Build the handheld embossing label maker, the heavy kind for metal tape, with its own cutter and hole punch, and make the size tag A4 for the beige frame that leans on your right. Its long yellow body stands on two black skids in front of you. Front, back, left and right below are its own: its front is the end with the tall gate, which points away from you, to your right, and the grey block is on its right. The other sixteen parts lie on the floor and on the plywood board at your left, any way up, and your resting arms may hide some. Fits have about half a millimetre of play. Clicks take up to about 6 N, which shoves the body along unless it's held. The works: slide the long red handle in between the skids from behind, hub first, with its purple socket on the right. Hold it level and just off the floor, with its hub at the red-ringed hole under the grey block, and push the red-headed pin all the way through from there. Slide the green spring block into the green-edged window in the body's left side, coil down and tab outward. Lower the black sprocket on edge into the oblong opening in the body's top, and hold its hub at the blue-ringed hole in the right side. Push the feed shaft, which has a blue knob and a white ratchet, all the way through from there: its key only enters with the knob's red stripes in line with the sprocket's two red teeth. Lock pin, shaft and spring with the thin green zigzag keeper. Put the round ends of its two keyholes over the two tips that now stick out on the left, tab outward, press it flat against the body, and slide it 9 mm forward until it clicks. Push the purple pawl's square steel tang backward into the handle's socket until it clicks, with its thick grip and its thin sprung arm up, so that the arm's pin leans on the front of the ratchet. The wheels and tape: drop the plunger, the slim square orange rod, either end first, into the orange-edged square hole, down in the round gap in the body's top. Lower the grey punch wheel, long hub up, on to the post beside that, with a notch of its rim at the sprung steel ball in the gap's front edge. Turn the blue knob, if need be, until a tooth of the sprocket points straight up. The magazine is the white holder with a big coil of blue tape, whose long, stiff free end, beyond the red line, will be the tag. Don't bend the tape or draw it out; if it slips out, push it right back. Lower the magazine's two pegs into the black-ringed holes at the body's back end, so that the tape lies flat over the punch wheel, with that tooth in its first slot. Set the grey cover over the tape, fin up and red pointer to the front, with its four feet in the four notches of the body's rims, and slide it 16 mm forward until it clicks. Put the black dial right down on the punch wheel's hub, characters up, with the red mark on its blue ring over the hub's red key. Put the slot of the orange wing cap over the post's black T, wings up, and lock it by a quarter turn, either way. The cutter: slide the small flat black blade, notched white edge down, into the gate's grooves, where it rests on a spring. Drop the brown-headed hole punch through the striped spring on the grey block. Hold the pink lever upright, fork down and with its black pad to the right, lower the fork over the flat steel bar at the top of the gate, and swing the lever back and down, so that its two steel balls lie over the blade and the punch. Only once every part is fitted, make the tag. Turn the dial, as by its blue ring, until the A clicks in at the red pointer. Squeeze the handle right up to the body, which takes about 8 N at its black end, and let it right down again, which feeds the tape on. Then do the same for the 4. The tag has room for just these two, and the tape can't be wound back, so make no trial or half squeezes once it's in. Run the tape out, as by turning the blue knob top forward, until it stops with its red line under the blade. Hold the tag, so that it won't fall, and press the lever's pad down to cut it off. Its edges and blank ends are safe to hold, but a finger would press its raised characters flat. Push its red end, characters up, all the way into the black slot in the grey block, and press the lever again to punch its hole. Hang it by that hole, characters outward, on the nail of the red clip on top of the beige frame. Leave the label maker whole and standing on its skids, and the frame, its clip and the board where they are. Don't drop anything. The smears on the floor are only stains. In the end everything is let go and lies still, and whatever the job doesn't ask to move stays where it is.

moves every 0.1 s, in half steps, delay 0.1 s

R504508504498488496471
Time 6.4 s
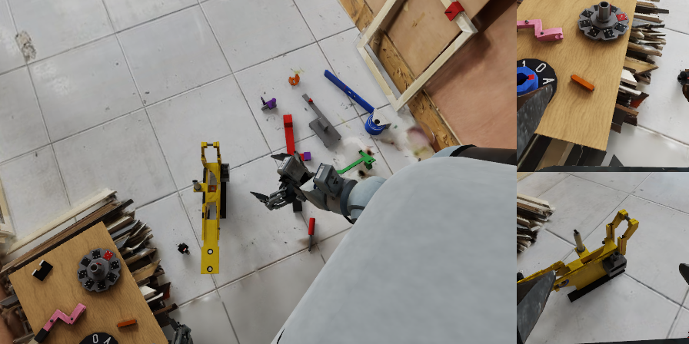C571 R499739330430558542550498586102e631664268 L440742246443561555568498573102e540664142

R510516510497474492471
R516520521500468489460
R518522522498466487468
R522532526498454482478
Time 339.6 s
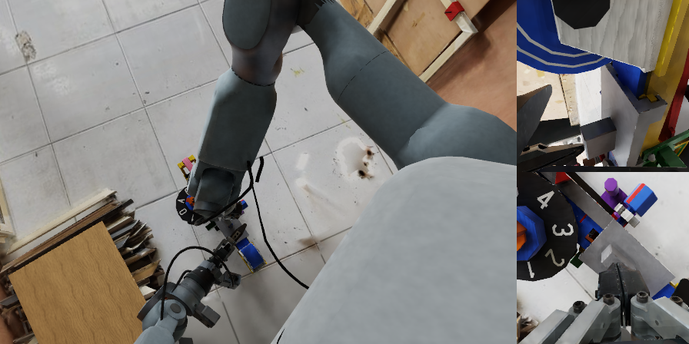C571 R477766309503600499599497485003e506615351 L489777304556534576472594479102e437675195

R514512502 L515454533511502494500
R514512502 L515452536511502494500
R514512502 L515450536511502494500
R514512502 L517446538512500493500
R514512502 L517444541512500493500
R514512502 L518442542514500494500
R514512502 L518438545515502492500
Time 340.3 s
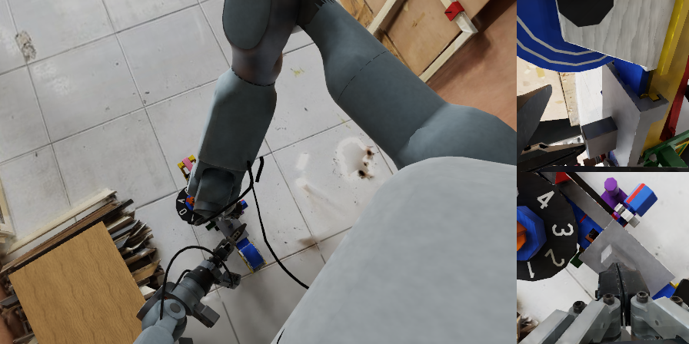C571 R477766310503600499599497485002e506615351 L489777304556534576472594479102e437675195

R514512502 L520436546515502492500
R514512502 L518434548515502492500
R514512502 L500500500500500500500
R514512502
R514512502 L502490507
R514512502 L503488508
R513510501 L507498510
R513510501 L512506511501502501500
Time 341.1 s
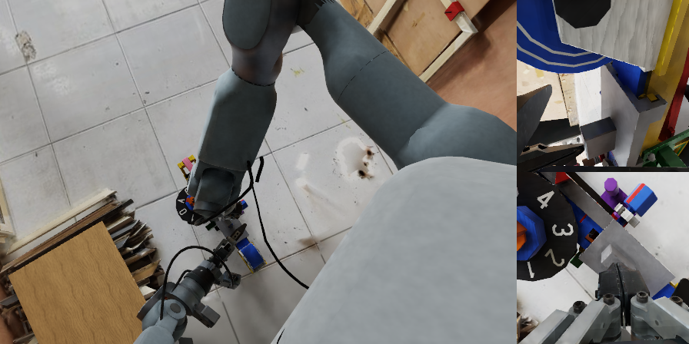C571 R477766309503600499599497485002e506615351 L489777304556535576472593478102e437675195

R511508502 L512510511499502504500
R510508501 L512512511499502504500
R510506501 L510512510499500504500
R507506501 L507514507499500504500
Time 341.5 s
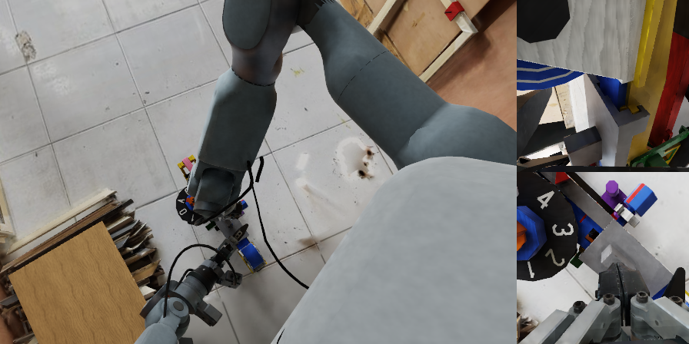C571 R477766310503600499599496485002e506615351 L490782305554538575468592476102e438676197

R507504501 L507514504499502504500
R507504501 L507518504497502506500
R504502501 L503518500496500504500
R504502501 L500516497
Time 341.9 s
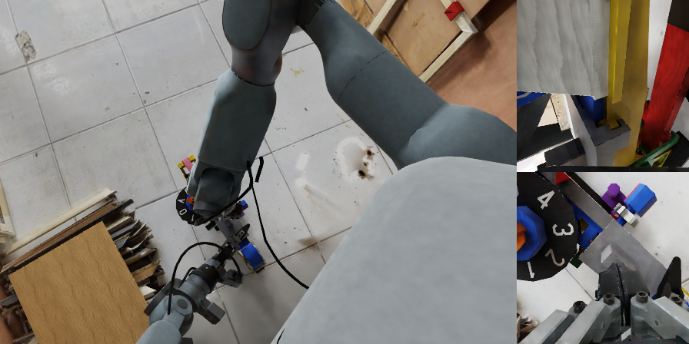C571 R477766310504600499599496485002e506615351 L490785305553542574465590474102e439677198

R501500501e507506507 L493512493499500501500
R499496501501500501500e509504508 L488508489
L483502484
L478498482
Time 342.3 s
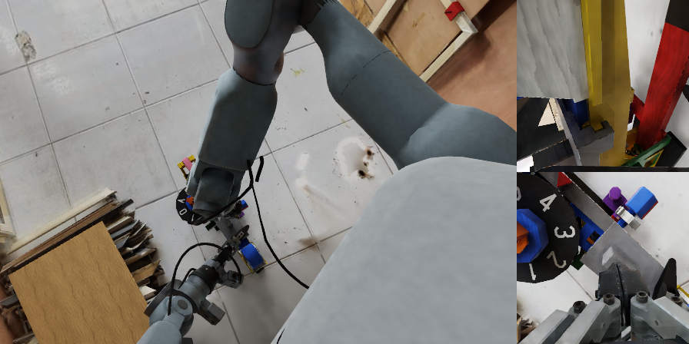C571 R477766310503600500599497485002e507616352 L488787303552543574465590473102e439677198

L481494488
L486492492
L487494491
L487492491
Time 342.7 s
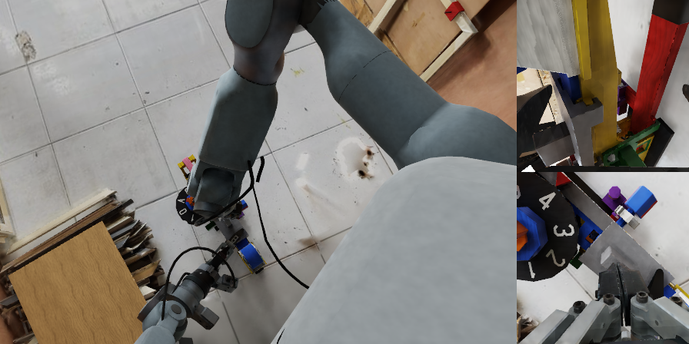C571 R477765310503600500599497485002e507616352 L485786301552543574464589473102e437676196

L490492490
L490492493
L496496496
hold
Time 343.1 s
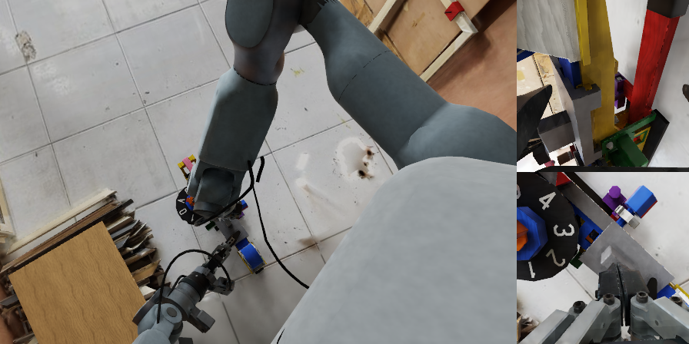C571 R477765310503600500599497485002e507615352 L483784300552543574464589473102e436675195

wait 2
R501474501500510497505
R504450501500520494505
R501464501498528493532
R506490500498532490531
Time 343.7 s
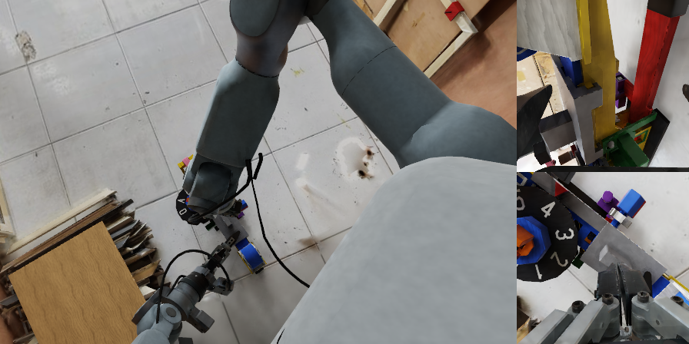C571 R478759310507600499596493472013e509613354 L483784300553543573464589473102e436674195

R511508505498544487529e500510500
R509510508498556487513e500512500
R509512517501562487507
R510512515498566487500
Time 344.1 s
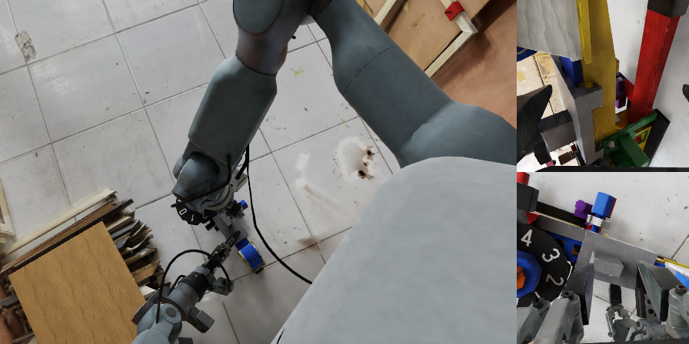C571 R481760312515599493577484439041e512615356 L483784300553543573464589473102e436674195

R512514511495568490500e536526523
R509514511497570494500e536516520
R512514517498568496500
R516516515496570496500
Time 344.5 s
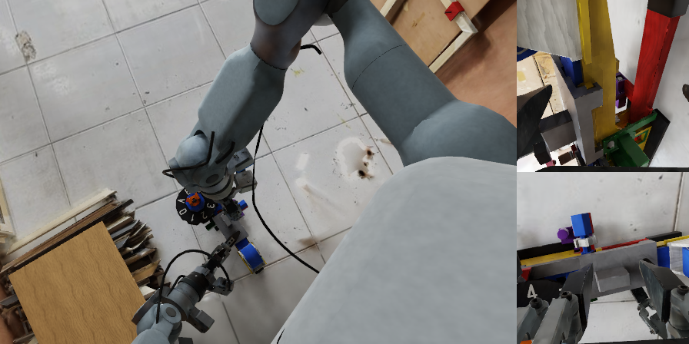C571 R484763314515597482537478410042e520620360 L483784300553543573464589473102e436674195

R513516509494570497500e544508520
R513516509494570497500e534498516
R516518518494568497500
R522518518491568497500
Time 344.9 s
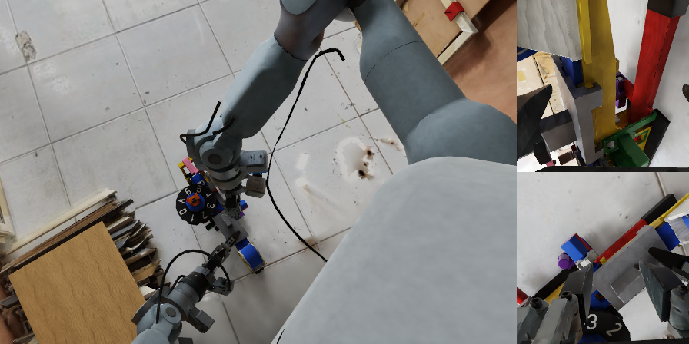C571 R486765316504596472487472405042e532623365 L483784300553543573464589473102e436674195

R522518509487568499500
R516518507486568500500
R519518506480566503500
R519518506478564506500
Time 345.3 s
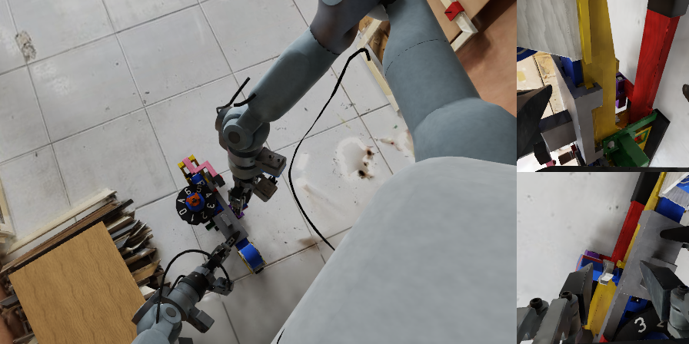C571 R489768318487592463445462426042e548627369 L483784300553543573464589473102e436674195

R519520509473564511500
R516520507472564515500
R520522514474562519500
R520522511474558525500
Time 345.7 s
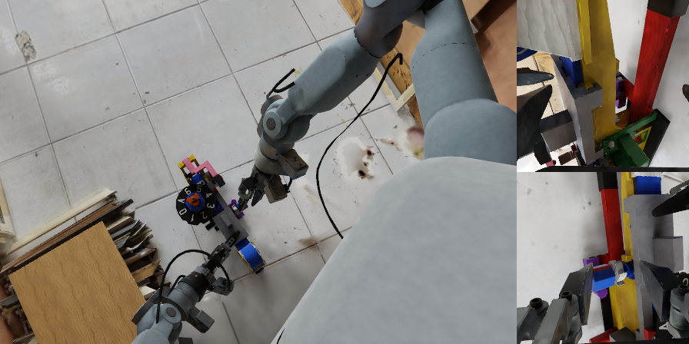C571 R492771319457580458425442467042e566634368 L483784300553543573464589473102e436674195

R520522511474556531500
R522524512476556532500e564564470
R524526512480554536500e551578463
R524526512481552540500
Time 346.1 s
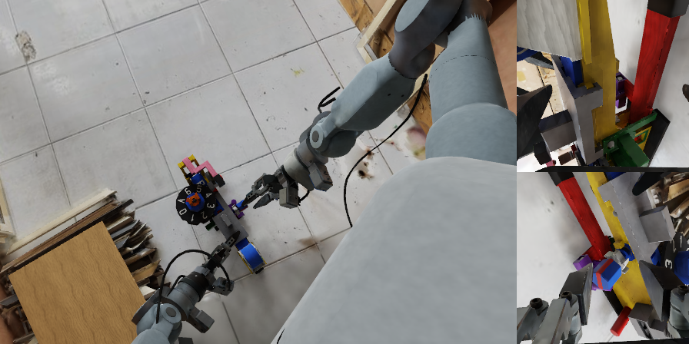C571 R493773321423556469439421508042e578646363 L483784300553543573464589473102e436674195

R526528508484548543500
R522528509487548543500
R504532507491536533500
R483534503495526523500
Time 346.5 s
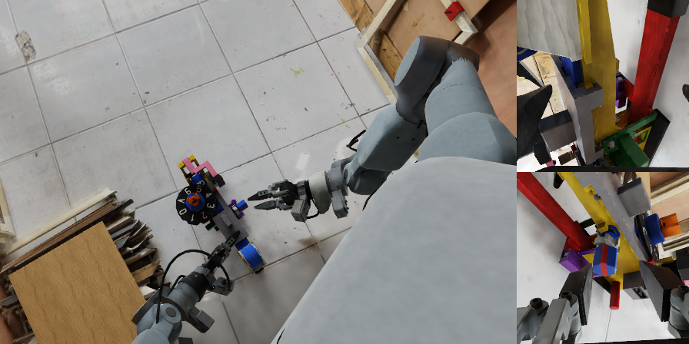C571 R495777321404528493471410532042e580664352 L483784300553543573464589473102e436674195

R480518509499514513500
R497510503
R506506505
R503502503
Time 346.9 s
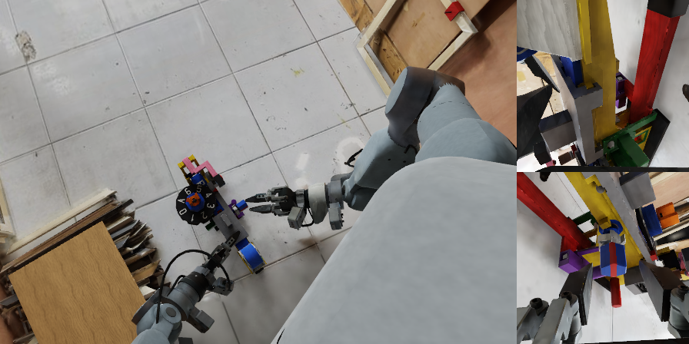C571 R492779322402522498479409534042e578672346 L483784300553543573464589473102e436674195

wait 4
R493504499
R484506499
R482506499
R489504500
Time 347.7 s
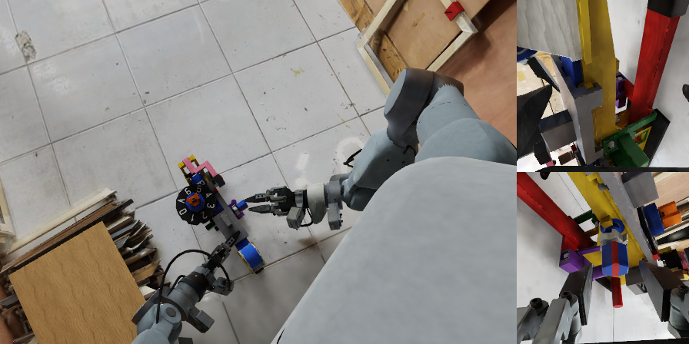C571 R490780322402522498479409534042e578673346 L483784300553543573464589473102e436674195

R489504500501500499492
R487506499501500499492
R482504499501500501494
R483504498
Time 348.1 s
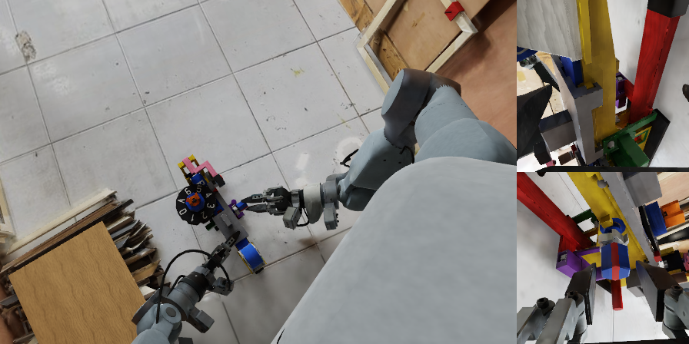C571 R489780323403522499478408534035e577673346 L483784300553543573464589473102e436674195

R492502500500500500466
R497502500500500500466
R499502501500500500477
R499502501500500500478
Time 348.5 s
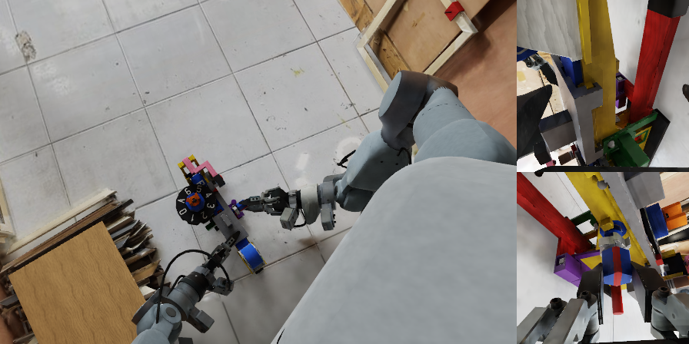C571 R487781322402522498479408534024e576674345 L483784300553543573464589473102e436674195

R499502501500502500478
R499500501
R497500500
hold
hold
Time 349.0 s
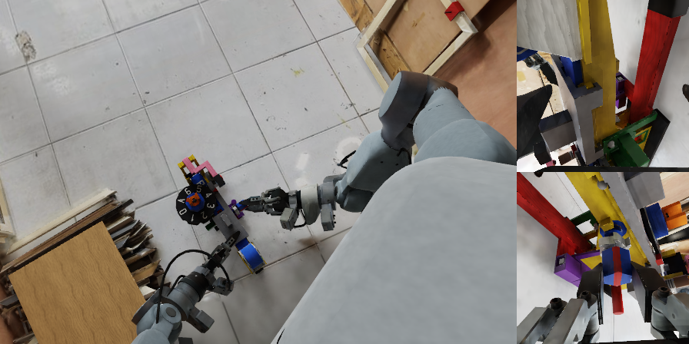C571 R487781322402522499479408534024e576672347 L483784300553543573464589473102e436674195

hold
R499502501484500488490
R500502500465500476490
R499500499459498470490
R497500497459498470490
R499500499459500470490
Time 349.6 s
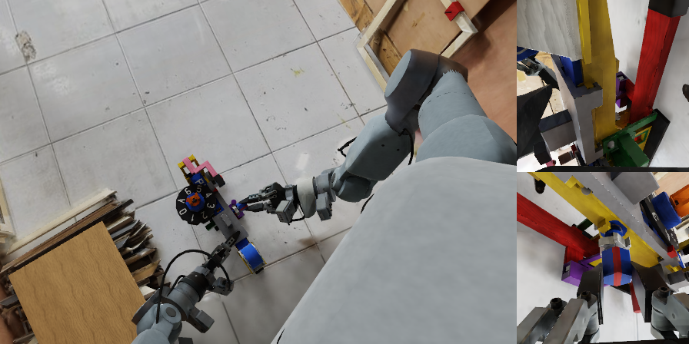C571 R488781322408539490463427557024e578665353 L483784300553543573464589473102e436674195

R499500499459500470490
R499500499459498470490
R500500500461498472490e508472515
R500502500461498472490e505480510
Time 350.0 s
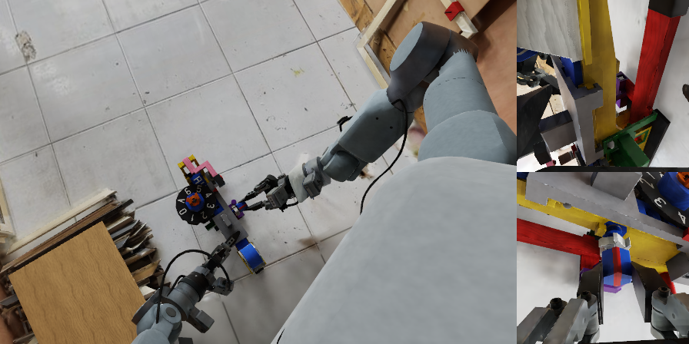C571 R488781321419553476450457575024e578657358 L483784300553543573464589473102e436674195

R500502500460500473490
R500502500461500472490
R500502500461498472490
R500502500461498472490
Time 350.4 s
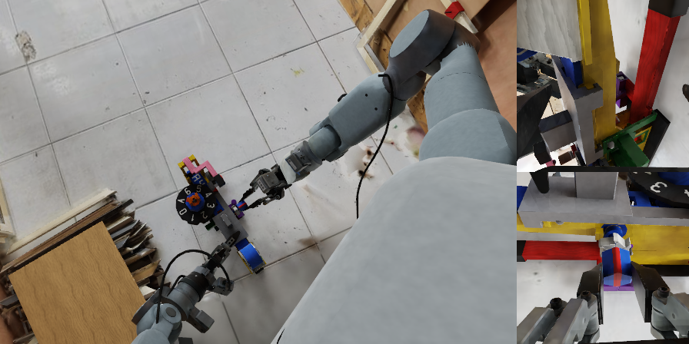C571 R489781320430559459445493583024e577655359 L483784300553543573464589473102e436674195

R500502503461498472490e481518494
R500504503477498484490e494518492
R500504503494500497490
hold
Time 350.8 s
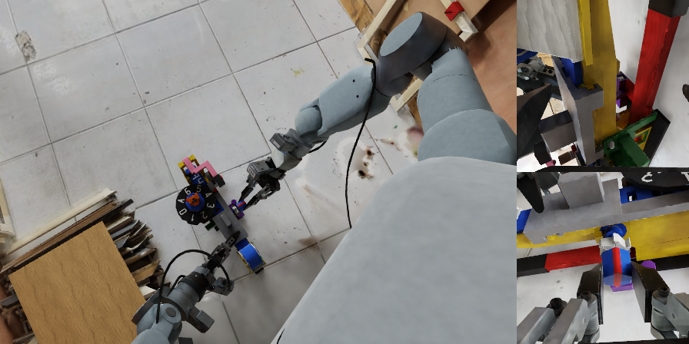C571 R489780320438558448445515582024e574656359 L483784300553543573464589473102e436674195

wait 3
R499500501
R497498500
hold
hold
R497500500500500500530
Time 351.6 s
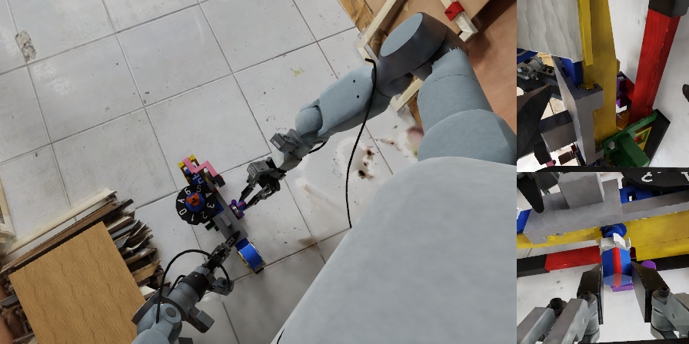C571 R489780320438558448445514582024e574656359 L483784300553543573464589473102e436674195

R499500501500500500530
R499500501500500500525
R499498499500500500508
R499498499
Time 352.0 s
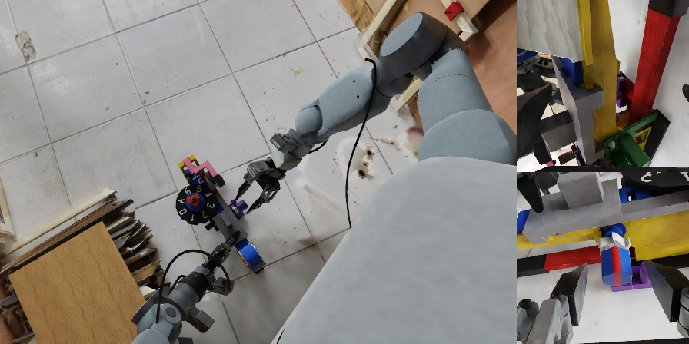C571 R488780320438559448445514582051e574656359 L483784300553543573464589473102e436674195

hold
R501502501525500518500
R503504503549500532500
R512500484552500538500e557506483
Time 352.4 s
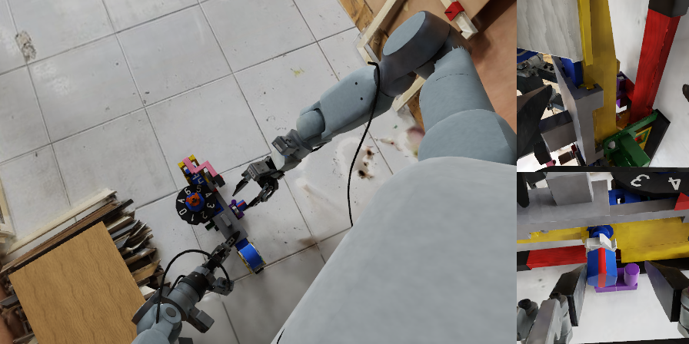C571 R487781324430560460445491583052e577656358 L483784300553543573464589473102e436674195

R509496481551500539500e554522474
R504496487551502539500
R503498491552502538500
R504502490554500537487
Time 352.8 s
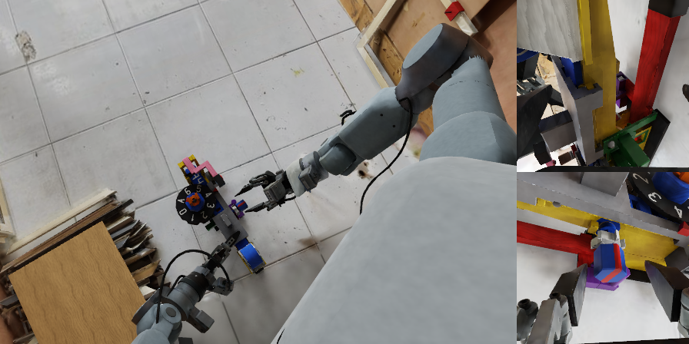C571 R487780323414548483455444569052e584660354 L483784300553543573464589473102e436674195

R505504491554500537487
R508508500530500520460
R508512500509500503460e508516486
R503504506503502500470e508504494
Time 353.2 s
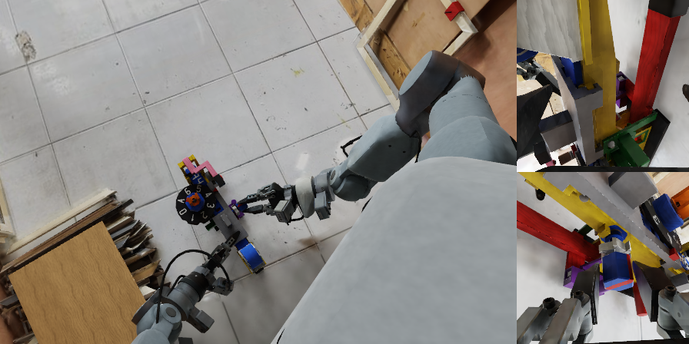C571 R487781321407536492465423553024e585667349 L483784300553543573464589473102e436674195

R502502504500502500477
R502502504500500500477
R502504504500500500477
R502504504
